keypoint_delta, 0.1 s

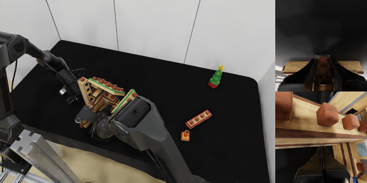R -168 716 454, -23 65 73, 53 -54 65, 0. L -231 712 513, 50 80 -32, 54 0 84, 31. Camera 736, 0 77 63, 100 0 0

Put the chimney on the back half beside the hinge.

R485487502488488505487487505 L516496485491488455524487509
